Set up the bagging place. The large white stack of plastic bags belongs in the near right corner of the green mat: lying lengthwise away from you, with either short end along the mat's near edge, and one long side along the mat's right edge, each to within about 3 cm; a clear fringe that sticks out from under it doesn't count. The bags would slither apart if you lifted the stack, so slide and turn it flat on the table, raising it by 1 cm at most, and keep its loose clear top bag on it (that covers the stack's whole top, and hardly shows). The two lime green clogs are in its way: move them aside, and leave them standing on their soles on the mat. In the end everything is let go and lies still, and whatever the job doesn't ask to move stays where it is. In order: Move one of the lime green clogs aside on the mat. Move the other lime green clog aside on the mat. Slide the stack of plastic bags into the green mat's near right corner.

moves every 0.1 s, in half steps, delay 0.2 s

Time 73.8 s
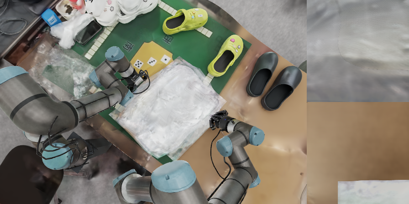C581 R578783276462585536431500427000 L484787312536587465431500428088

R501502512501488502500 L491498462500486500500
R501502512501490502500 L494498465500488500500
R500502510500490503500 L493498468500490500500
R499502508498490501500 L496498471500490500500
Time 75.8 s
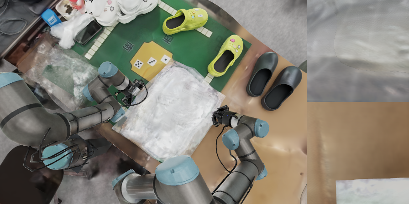C581 R580783280458585531442501419000 L481786299541587472444500417088

R495504504500496500500 L499498488500496500500
R495504504 L499498488
R496502501 L500498490
R496502501 L500498493
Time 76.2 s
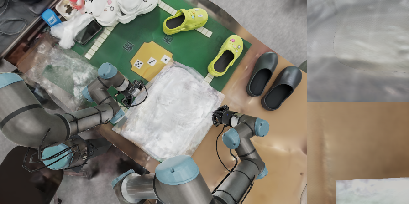C581 R580783281457585531442500418000 L481786298541587472444499417088

R496502501 L500500493
R496502501 L501500494
R496502501 L499500496
R496504501
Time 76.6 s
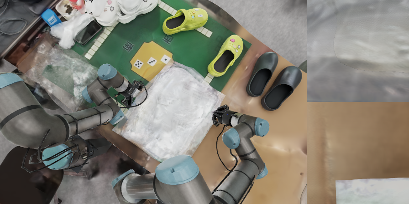C581 R580783281457585530443501418000 L481786298541587473445499416088

R496504501
R496504501
R496502501
R526476478 L474466515
R559448456 L447434532
R578408444500498503540 L427396546
R591372438500500500540 L416368555
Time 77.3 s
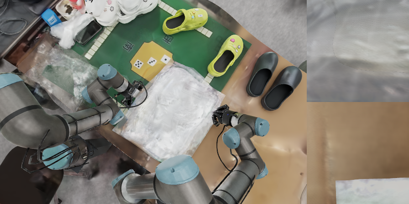C581 R580782280457585530443501418000 L480786298541587473445499416088

R589350439500500500540 L410352557
R565378454500500500540 L429380542
R564370455500500500540 L429376542
R563366454500500500540 L428372544
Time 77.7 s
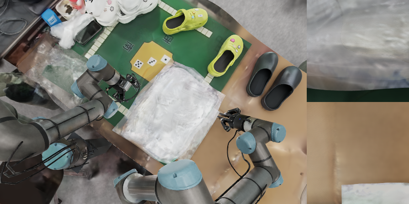C581 R590770274456585530443500418022 L471772304541587472445499416088

R569350452500500500540 L421358548
R555380459500500500540 L437386539
R539412471500500500535 L455418526
R521448482500500500520 L474450515
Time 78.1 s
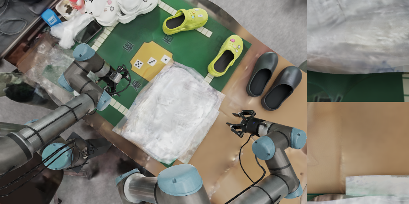C581 R597757269456585530443500418053 L463759309541587472445499416088

R511472492500500500508 L488474507
R505484496500500500507 L494486502
R503490498 L498494501
R502494499
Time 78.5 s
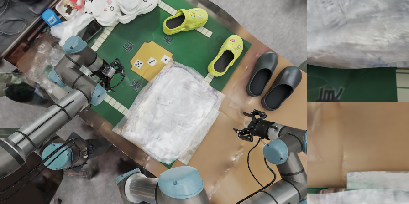C581 R602747266456585530443500418087 L458749312541587472445499416088

hold
L502504499
L502504499
L502504499
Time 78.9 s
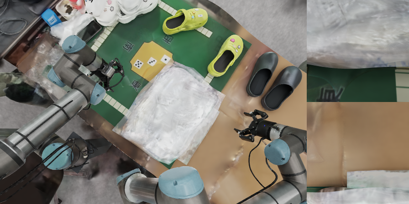C581 R602745265456585530443500418088 L457748312541587473445500416088

L500504497
L500504497
hold
hold
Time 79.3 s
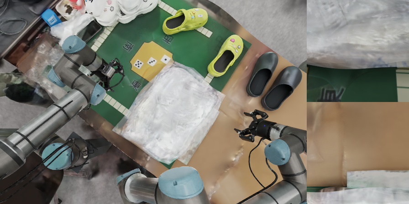C581 R602745265456585530443500418088 L458748312541587473445500416088

hold
hold
hold
hold
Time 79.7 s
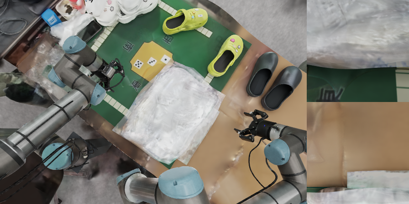C581 R602746265456585530443500418088 L458749312541587473445500416088

hold
hold
hold
hold
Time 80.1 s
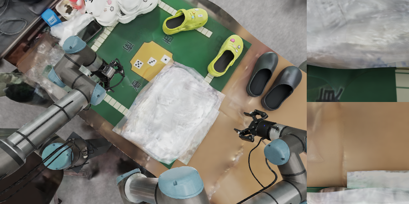C581 R602746265456585530443500418088 L458749312541587473445499416088

hold
hold
hold
hold
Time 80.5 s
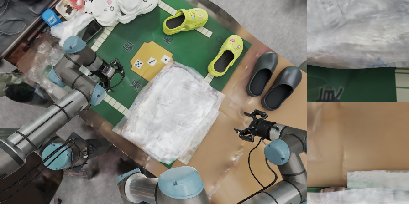C581 R602746265456585530443500418088 L458749312541587472445499416088

hold
hold
hold
hold
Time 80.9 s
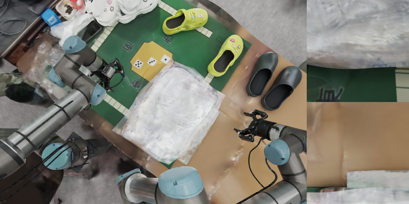C581 R602746265456585530443500418088 L458749312541587473445499416088

done
